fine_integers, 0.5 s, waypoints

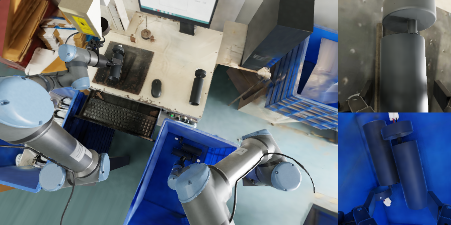R 48 -91 -284, 37 -22 -90, -73 54 -43, 71. L 615 329 38, 35 -38 -86, -9 -92 37, 80. Camera 102 1 868, 24 0 -97, 0 -100 0
4818,-9150,-28377,-13016,25411,-5448,7112,61510,32885,3777,26986,-316,5100,8029

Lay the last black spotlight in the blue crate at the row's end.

9467,-9292,-13113,-3556,28251,-1587,7136,61734,32740,3563,26993,-313,5116,2097
